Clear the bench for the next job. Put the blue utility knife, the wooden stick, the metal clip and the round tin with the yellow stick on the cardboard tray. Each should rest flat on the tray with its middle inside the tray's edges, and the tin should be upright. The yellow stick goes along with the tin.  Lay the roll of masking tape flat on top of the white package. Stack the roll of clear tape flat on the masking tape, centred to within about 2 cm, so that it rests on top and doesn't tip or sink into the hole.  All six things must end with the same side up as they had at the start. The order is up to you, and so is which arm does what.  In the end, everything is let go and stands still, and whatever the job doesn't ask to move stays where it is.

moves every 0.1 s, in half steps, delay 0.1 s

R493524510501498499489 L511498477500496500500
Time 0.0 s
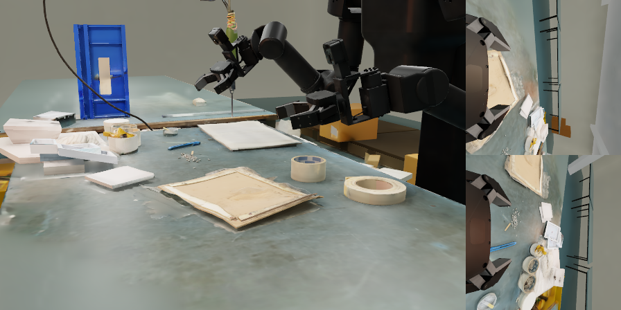C514 R475543611434559453442500582107e583540643 L521541484404525485484499599107e656540514

R486546517504494496489 L524496456500490500500
R484566527506494492476 L534492441500486500500e528488472
R482566530506492492482 L537492438500484500500e533484465
R482568530506492492472e489488540 L537492435497484500500
R482566530507492490481e486484542 L536494436499484499500
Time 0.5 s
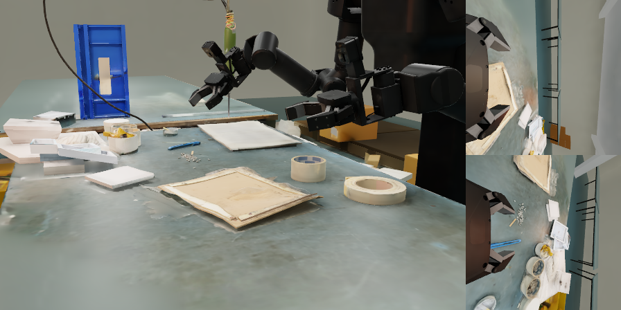C514 R471557615440563451437501578077e582538646 L528540471407525474473499596107e660538510

R482568532509492492472 L537492435500482500500e521488482
R482566527507490493482 L537490435499482501500e523486477
R482566527507492493476 L536494436497482500500
R480562525507494493484 L534496438499482499500
R489538514503496494490 L523498460501490499500e514490483
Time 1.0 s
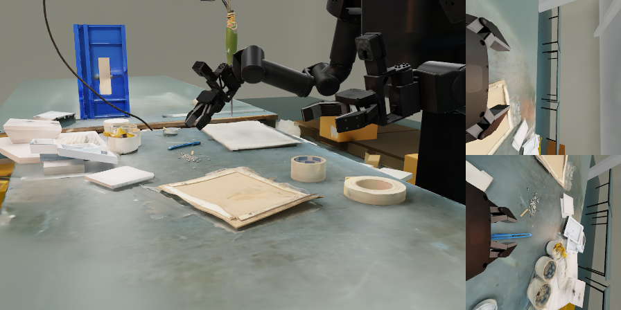C514 R466574622448570452432500573039e578536652 L537538456412525460459499591107e664536508

R494512506 L521498465500492500500e518486476
L523498460499490499500
L524500462499490499500
L514498475500494500500
L511500480500496500500e511490483
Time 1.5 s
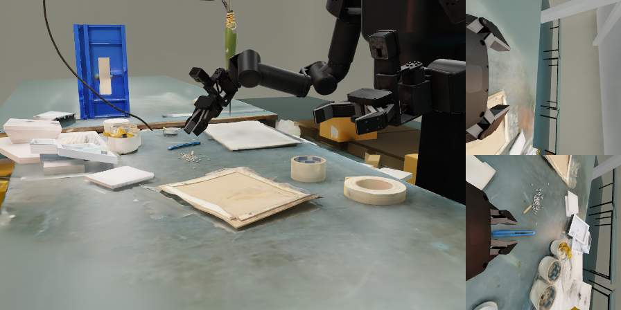C514 R466575623449571451431501573037e577535653 L541537448415525454453499588107e666534506

L511500480500496500500e511488480
L513500479
L510500484500496500500
L509498486
L509500486500496500500
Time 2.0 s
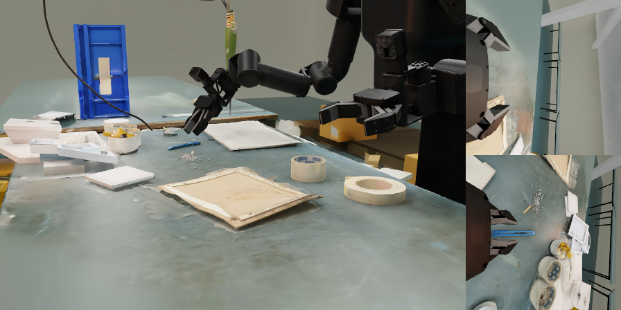C514 R465575623449571451431500573037e576535653 L543537444416525452450499587107e668533503

L509500486e507492487
L507500487501496499500e507492484
L507500490
L503500494
hold
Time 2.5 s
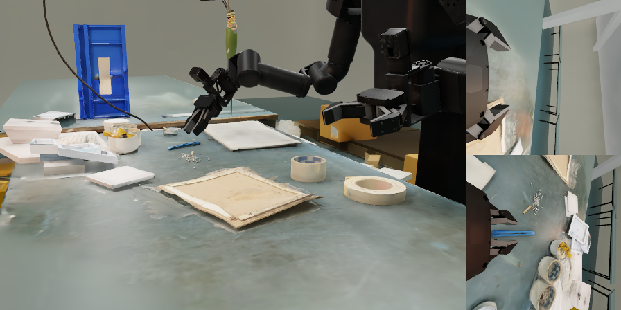C514 R465575623449571451431500573037e576535653 L545537442417525450448498586107e669532502

hold
hold
hold
R492512491
R483522483
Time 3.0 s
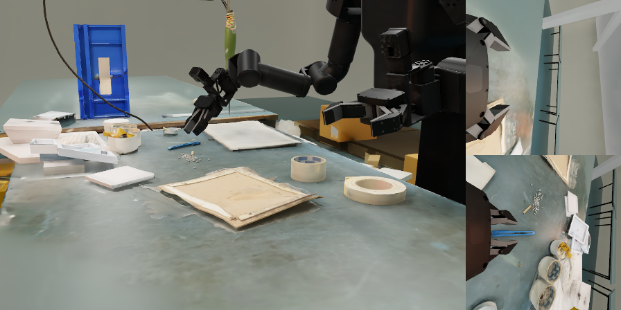C514 R465576623449571451431500572037e576535653 L545537442417525450448499586107e669532502

R482526482500498500500
R490516487
R492514491
R489512491
R490514490
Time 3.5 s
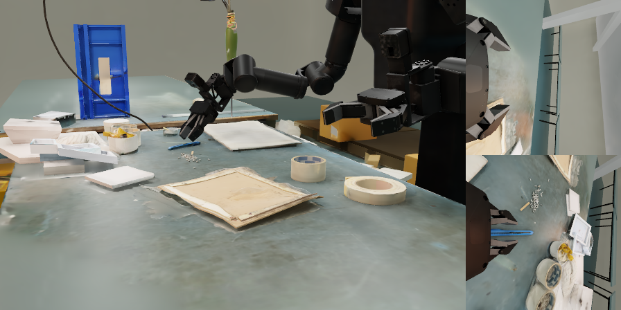C514 R462580620450571451430500572037e573535651 L545537442417525450448499586107e669532502

R492512491
R494512491
R494510491
R493510493
R494508494
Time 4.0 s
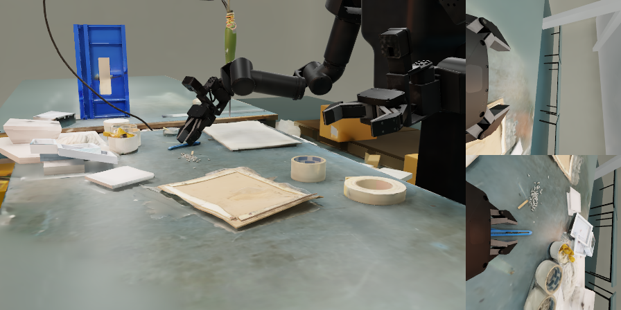C514 R460582618450571451430500572037e571535650 L545537442417525450448499586107e669532502

R499504496500500500463
R500502497500500500463e501498507
R500502500500500500475
R500502503500500500486
R501502501500502500486
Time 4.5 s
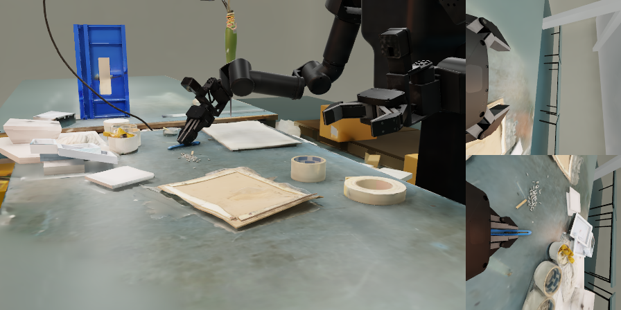C514 R459583618450571450430500571015e571534650 L545537442417525450448499586107e669532502

R501502499500502500486
hold
hold
hold
hold
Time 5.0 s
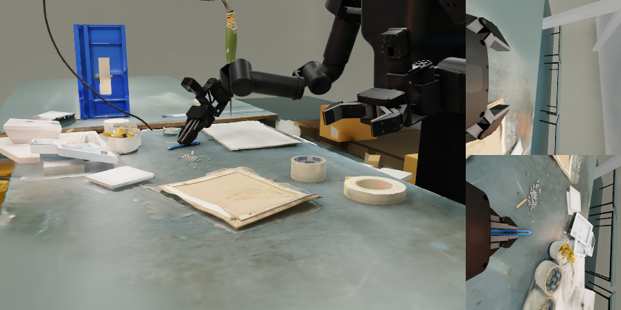C514 R459583618449571451431500572015e571535650 L545537442417525450448499586107e669532502

hold
hold
hold
hold
R500472500
R500444500
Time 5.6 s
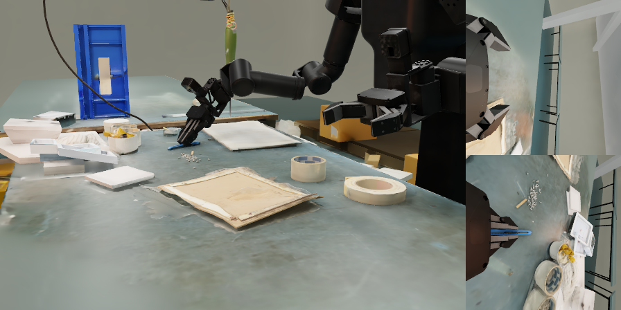C514 R460582618450571451431501572015e571535649 L545537442417525450448499586107e669532502

R503430480
R509436463
R514454443
R517470435
R520482429
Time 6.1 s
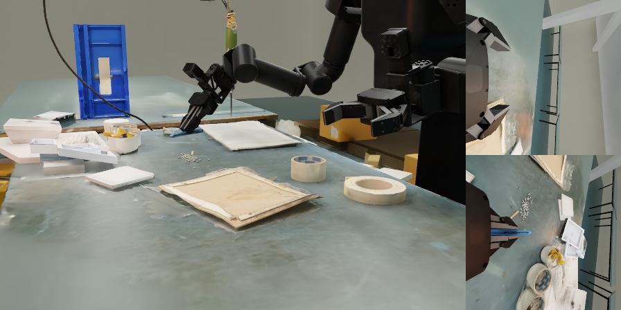C514 R463570608450571451431501572015e571535648 L545537442417525450448499586107e669532502

R519488428
R519492428499500501490
R520492429
R520492429500502503490
R520492429e503504477
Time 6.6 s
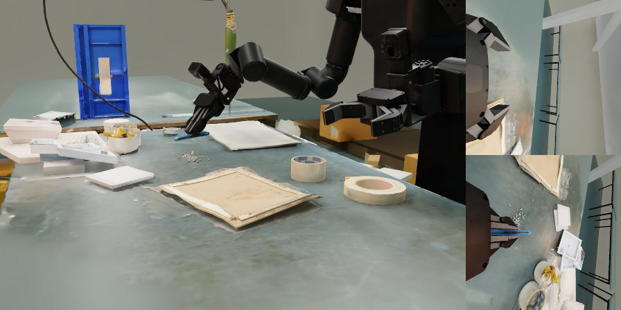C514 R469570592449571452432500573015e573538639 L545537442417525450448499586107e669532502

R521492428e500502480
R519492434
R519492431499502501490
R521492428
R521492428e499502470
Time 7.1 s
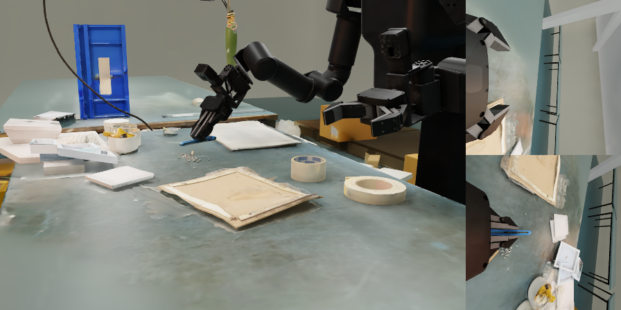C514 R475570575448571453433500574015e575539631 L545537442417525450448499586107e669532502

R520492429e497500475
R517492432
R520492429499502501490
R520494429
R521494428e499498467
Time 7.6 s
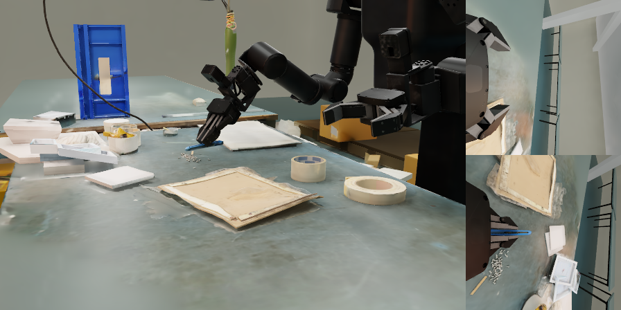C514 R481570558447571453434500575015e576540623 L545537442417525450448499586107e669532502

R519494431e493496476
R517494435500502503490
R521494431
R521494431
R517492432
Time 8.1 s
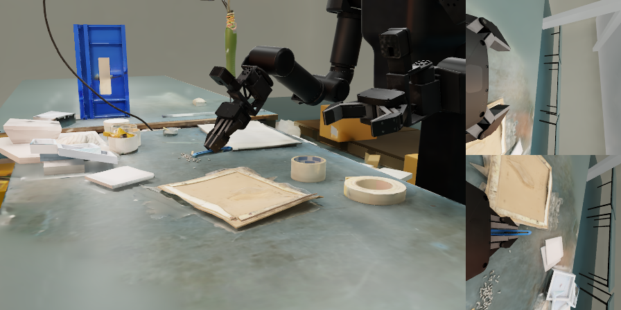C514 R488570541447571454435500576015e574539617 L545537442417525450448499586107e669532502

R517492432500502500490
R517494432
R514494432
R517494432
R517494432
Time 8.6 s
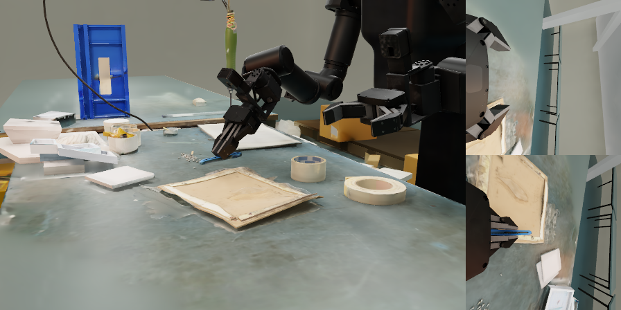C514 R493570524447571455436501577015e568536613 L545537442417525450448499586107e669532502

R517494432500502503490
R516496434
R517500432
R516504434
R507500459
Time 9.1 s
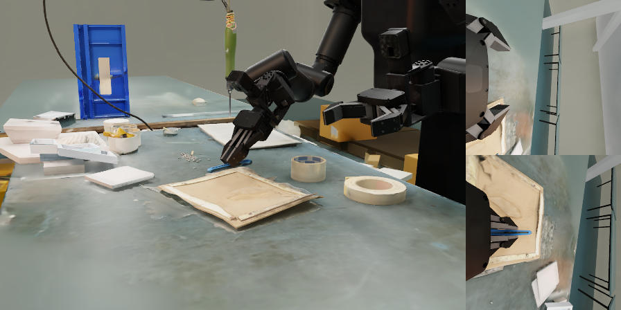C514 R499571507446571455437501578015e560531608 L545537442417525450448499586107e669532502

R504508470
R503516469e472480489
R506522469
R496510484
R496512493
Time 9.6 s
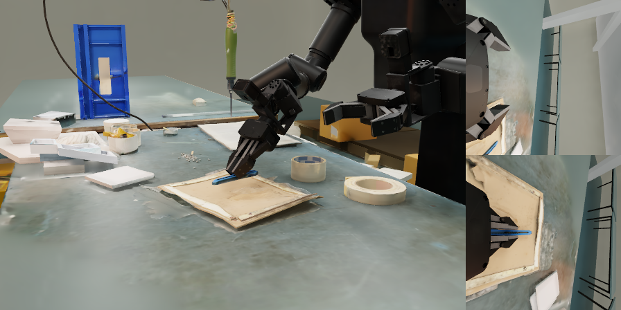C514 R501575501446571456436500577015e555527605 L545537442417525450448499586107e669532502

R497512494e482488501
R497516497e480488503
R489512503500502503490
R490510501
R496510499
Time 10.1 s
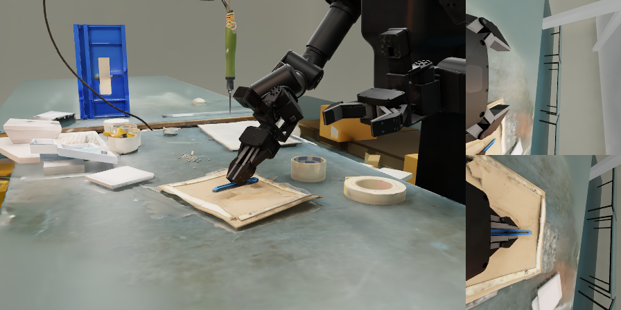C514 R501579500445571455437500578015e552525605 L545537442417525450448499586107e669532502

R497510497e484488501
R499510496e482486501
R489502503
R490500504501500501514
R493498501501500501514
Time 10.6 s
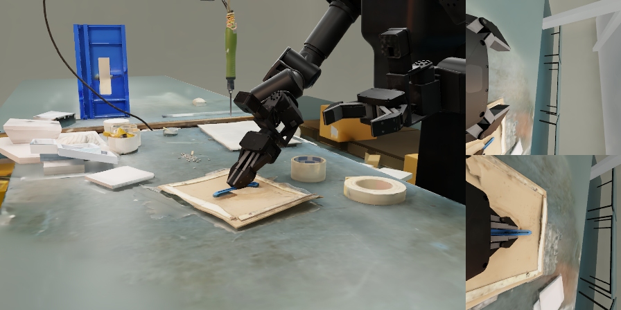C514 R502581499446571455437501578016e551524605 L545537442417525450448499586107e669532502

R493498501501502501512
R493496501
R496494499
R496494499
R497496500
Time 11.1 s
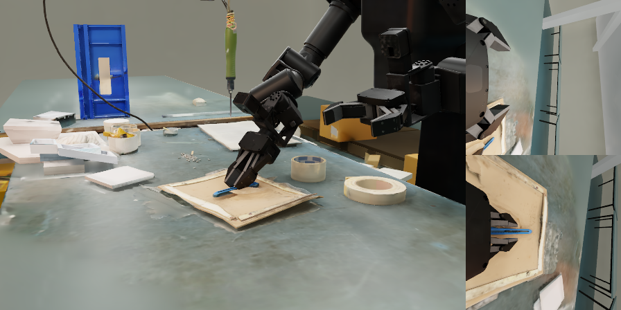C514 R501581500445571456437500578027e551524605 L545537442417525450448499586107e669532502

hold
hold
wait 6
R510478504
R520456511
R540454511497494500500
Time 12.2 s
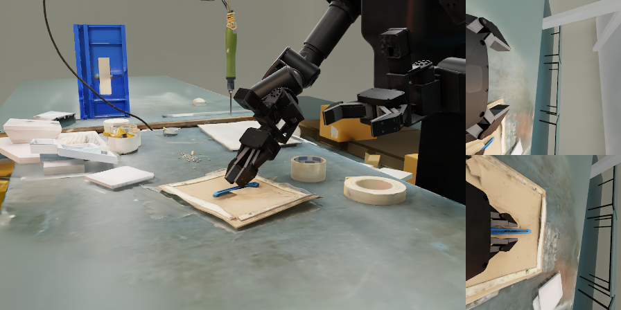C514 R503576501445571456438500578027e550524607 L545537442417525450448499586107e669532502

R554466511497488500500
R566480510500482500505e490502535
R571486506501478499505e487498532
R569492504501474501507
R569494502500474500505
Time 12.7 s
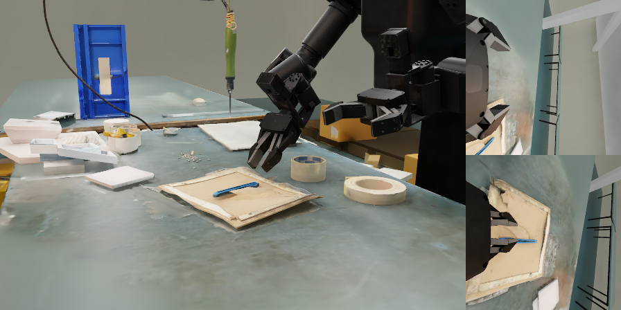C514 R518570502453571447426501567033e549525614 L545537442417525450448499586107e669532502

R572500504500472500507
R574502503500472500505
R574506503501472501506
R574508500500470500500
R572506502500470500506
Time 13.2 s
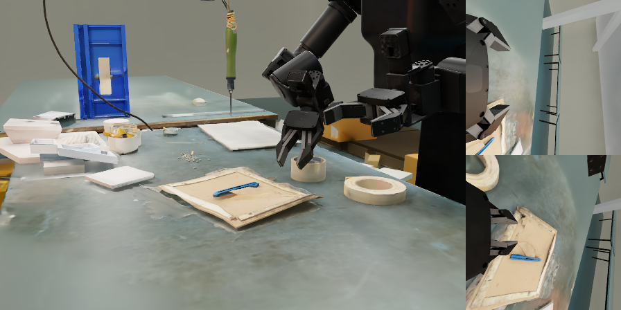C514 R537570502467570437412501547041e547525619 L545537442417525450448499586107e669532502

R569506504501472501505
R571504503501472501506
R571506503501472501500
R564506502500476500506
R555506502501480499500
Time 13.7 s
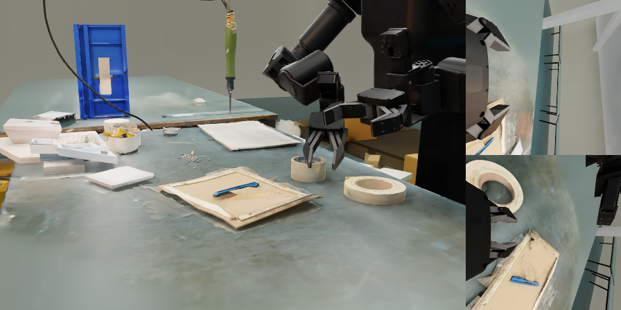C514 R554571502483570431403500525049e546524620 L545537442417525450448499586107e669532502

R542504503501484501500
R524502501500492500500
R523502500500494500500
R525502500500492500500
R528502500500492500500
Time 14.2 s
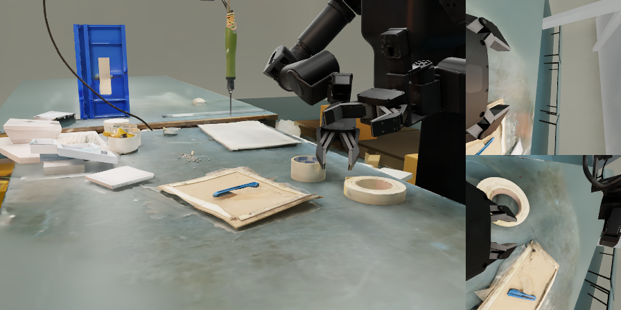C514 R561571503488571430401500517051e546524620 L545537442417525450448499586107e669532502

R520502500500494500500
R517500500
R517500500500494500500
R518502499500494500500
R517502500
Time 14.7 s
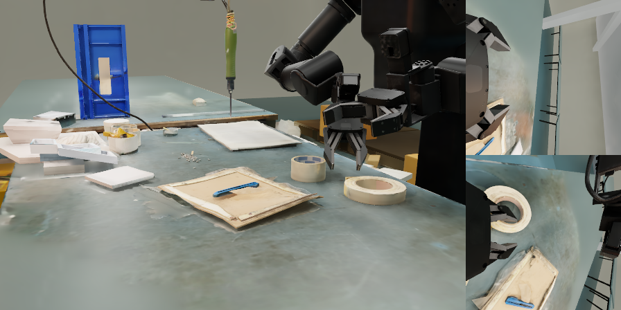C514 R565571503491570430401500513051e546524620 L545537442417525450448499586107e669532502

R514500500501496499500
R508500500
R504500499
hold
hold
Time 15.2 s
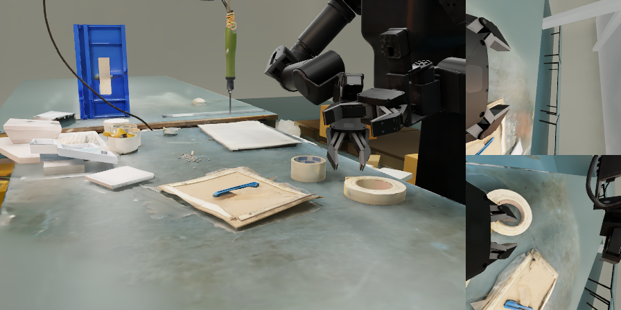C514 R567571503493571430401500511051e546524619 L545537442417525450448499586107e669532502

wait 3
R504518493
R506532489
R509536489
R507524493
R504518496
R501518496
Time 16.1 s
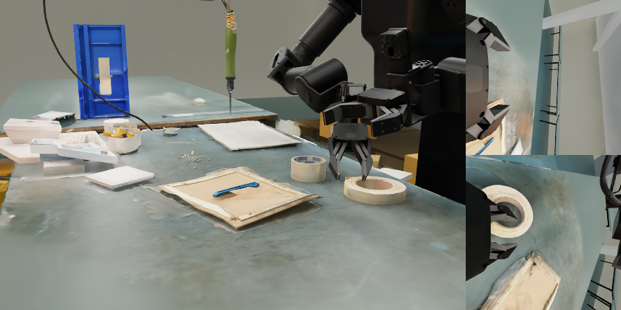C514 R567577500493571430401500511051e548525617 L545537442417525450448499586107e669532502

R501520499
R503516497
R503516497
R503514497
R501516499
